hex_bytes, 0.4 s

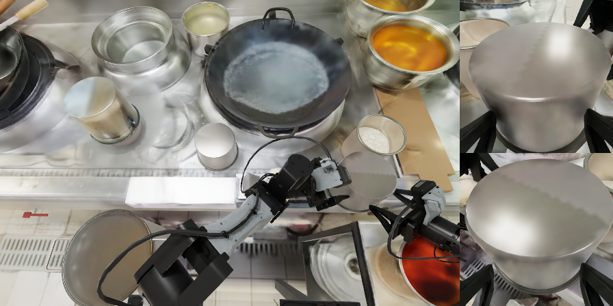R 366 568 120, -47 55 70, 85 4 53, 78. L 261 576 173, 94 30 16, 17 -2 -99, 78. Camera 709, -4 91 42, 100 5 0

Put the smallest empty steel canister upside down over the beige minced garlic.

91679F74A7C685E8103819288237757DC86C80D387
